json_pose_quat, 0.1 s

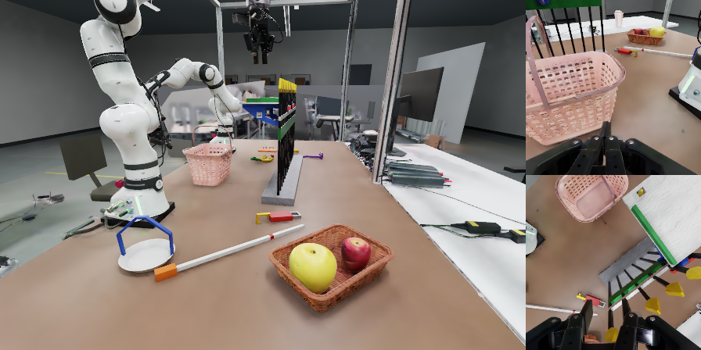R 395 -264 574, 3 4 -100, 63 78 5, 40. L -108 -126 191, 79 -36 -50, -41 -91 0, 0. Camera 556 -1301 454, -14 94 -32, 99 14 0
{"right": {"position": [0.395, -0.264, 0.574], "rotation": [0.005, 0.334, 0.942, 0.025], "gripper": 0.040}, "left": {"position": [-0.108, -0.126, 0.191], "rotation": [0.106, 0.847, -0.179, 0.490], "gripper": 0.000}}

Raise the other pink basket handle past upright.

{"left": {"position": [-0.089, -0.132, 0.180], "rotation": [0.105, 0.847, -0.183, 0.488]}}
